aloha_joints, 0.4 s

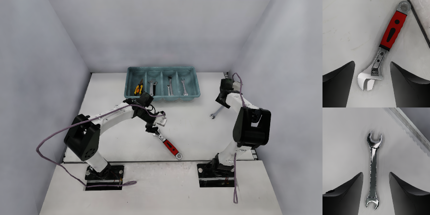R joints -8 100 66 -21 27 27, 397 -429 83, 44 -53 -73, -71 -70 7, 45. L joints -38 98 67 -40 51 67, 211 -2 111, -30 -75 -59, -91 41 -5, 62. Camera -109 9 852, 53 -2 -85, -2 -100 1
[-0.671, 1.702, 1.178, -0.694, 0.883, 1.176, 0.67, -0.147, 1.754, 1.157, -0.367, 0.470, 0.464, 0.49]

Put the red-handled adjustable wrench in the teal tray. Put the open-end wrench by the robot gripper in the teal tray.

[-0.759, 1.916, 1.338, -0.944, 1.058, 1.454, 0.67, -0.149, 1.798, 1.151, -0.357, 0.445, 0.562, 0.49]
